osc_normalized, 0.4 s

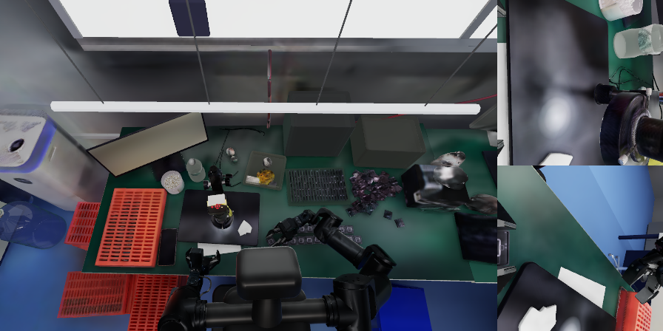R 275 -67 51, -39 77 -51, 89 46 0, 38. L 245 233 84, 79 -10 -61, -14 -99 -1, 107. Camera 33 36 1333, 44 -1 -90, -4 -100 -1

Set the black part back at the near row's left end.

[-0.026, -0.072, -0.084, 0.005, 0.012, 0.107, 0.50, 0.000, 0.000, 0.000, 0.000, 0.000, 0.000, -1.00]
